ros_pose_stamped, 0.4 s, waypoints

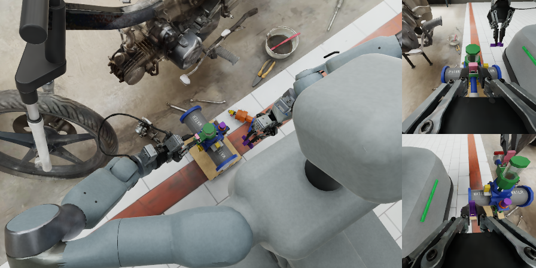R 180 -47 263, -6 71 -71, 100 6 -2, 14. L 284 106 296, 4 -86 -51, -100 -5 1, 19. Camera 48 229 1376, 21 -13 -97, -53 -84 0
right_pose: {position: {x: 0.1797, y: -0.0465, z: 0.2633}, orientation: {x: -0.635, y: -0.671, z: -0.256, w: 0.285}}
right_gripper: {position: 0.0138}
left_pose: {position: {x: 0.2840, y: 0.1064, z: 0.2957}, orientation: {x: 0.632, y: -0.596, z: 0.355, w: 0.346}}
left_gripper: {position: 0.0192}

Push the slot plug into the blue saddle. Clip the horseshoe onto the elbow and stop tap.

right_pose: {position: {x: 0.1799, y: -0.0468, z: 0.2631}, orientation: {x: -0.635, y: -0.671, z: -0.256, w: 0.284}}
right_gripper: {position: 0.0000}
left_pose: {position: {x: 0.2837, y: 0.1062, z: 0.2856}, orientation: {x: 0.631, y: -0.596, z: 0.354, w: 0.349}}
left_gripper: {position: 0.0000}
